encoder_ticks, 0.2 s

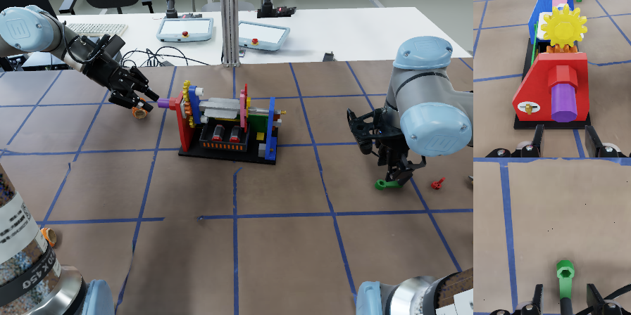R joints 78 -94 136 -135 -101 -105, 383 -375 83, 0 -20 -98, 100 4 -1, 46. L joints -74 -116 -94 -87 48 -232, 591 222 150, -13 -73 -67, -98 18 -1, 43. Camera -16 -11 612, 65 0 -76, -2 -100 -2
2932,980,3590,507,897,852,46,1209,734,981,1054,2597,-595,43

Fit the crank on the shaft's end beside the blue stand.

2928,1009,3602,460,894,849,46,1201,739,973,1067,2593,-603,44
